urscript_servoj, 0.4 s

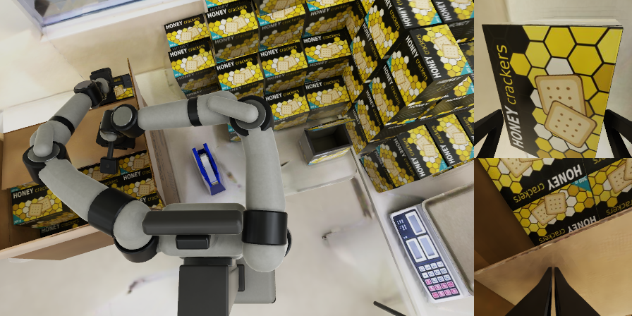R joints -98 -4 -73 -98 3 11 -77, 267 254 287, 8 5 -100, 14 99 6, 2. L joints -73 54 -84 -71 15 19 -37, 527 393 136, 36 10 -93, -90 -23 -37, 89. Camera -63 -99 1176, 30 3 -95, -1 -100 -3
servoj([-1.7130, -0.0661, -1.2664, -1.7066, 0.0521, 0.1964, -1.3525]) # right
rq_move(249) # right
servoj([-1.2765, 0.9383, -1.4659, -1.2434, 0.2535, 0.3273, -0.6503]) # left
rq_move(2) # left

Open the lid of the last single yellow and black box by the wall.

rq_move(248) # right
servoj([-1.2852, 0.9125, -1.4325, -1.1934, 0.2370, 0.3122, -0.6991]) # left
